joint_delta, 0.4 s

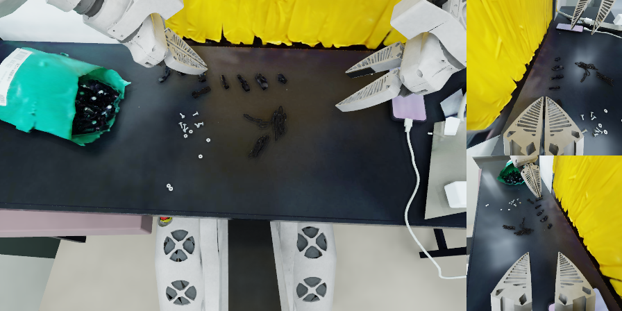R joints -40 -60 -48 -100 20 -47 61, 554 -196 70, 19 46 -87, 92 -38 0, 69. L joints 17 34 79 -53 -29 17 -61, 644 94 30, 12 -55 -83, -98 -21 0, 2. Camera 236 29 549, 37 0 -93, -3 -100 -1

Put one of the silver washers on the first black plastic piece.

R500500500500500500500499 L498478501540504482493499
